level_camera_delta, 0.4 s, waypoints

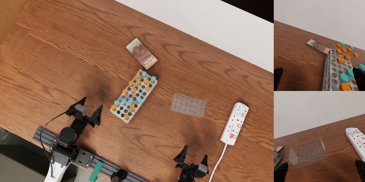R 244 1293 -25, 39 12 91, 88 25 -41, 89. L -189 1288 182, 49 11 87, 84 -35 -43, 89. Camera 1470, 0 98 18, 100 0 0

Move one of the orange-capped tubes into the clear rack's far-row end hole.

R501498519494490497500 L517487498491510516490
